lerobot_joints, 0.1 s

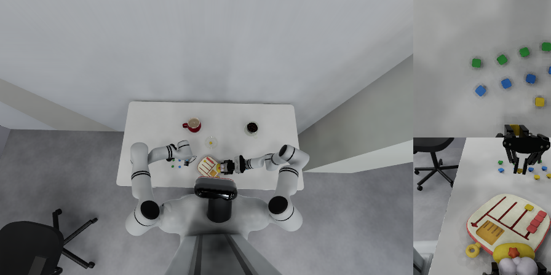R joints 56 89 -32 67 58 39 -172, 235 -86 26, 3 70 -71, 100 -4 0, 52. L joints -61 -96 156 80 114 67 30, 285 134 48, 0 0 -100, 96 -26 0, 12. Camera 46 22 1264, 30 -1 -95, -3 -100 0
{"right_j1.pos": 56.4, "right_j2.pos": 88.8, "right_j3.pos": -32.2, "right_j4.pos": 66.7, "right_j5.pos": 58.0, "right_j6.pos": 39.3, "right_j7.pos": -172.3, "right_grip.pos": 84, "left_j1.pos": -60.7, "left_j2.pos": -95.6, "left_j3.pos": 155.7, "left_j4.pos": 80.0, "left_j5.pos": 114.5, "left_j6.pos": 66.5, "left_j7.pos": 30.4, "left_grip.pos": 20}

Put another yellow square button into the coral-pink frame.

{"right_j1.pos": 56.4, "right_j2.pos": 88.8, "right_j3.pos": -32.2, "right_j4.pos": 66.7, "right_j5.pos": 58.0, "right_j6.pos": 39.3, "right_j7.pos": -172.3, "right_grip.pos": 75, "left_j1.pos": -63.1, "left_j2.pos": -98.3, "left_j3.pos": 156.7, "left_j4.pos": 84.1, "left_j5.pos": 116.3, "left_j6.pos": 68.1, "left_j7.pos": 28.0, "left_grip.pos": 0}
